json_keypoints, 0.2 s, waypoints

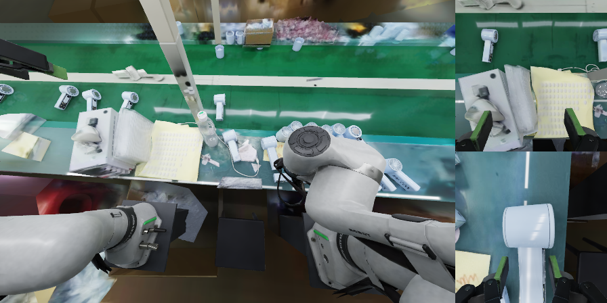R 222 -247 42, -1 -33 -94, -100 -8 4, 57. L 352 451 389, 48 1 -88, 3 -100 0, 91. Camera 108 7 597, 35 5 -94, 7 -100 -3
{"right": {"points": [223.1, -206.8, 155.0, 260.3, -243.6, 40.4, 183.8, -249.6, 43.2]}, "left": {"points": [294.1, 449.3, 494.4, 353.1, 395.2, 389.2, 350.1, 505.9, 388.9]}}

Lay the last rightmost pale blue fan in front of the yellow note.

{"right": {"points": [226.7, -210.6, 229.0, 264.3, -246.2, 114.2, 188.4, -253.2, 116.9]}}
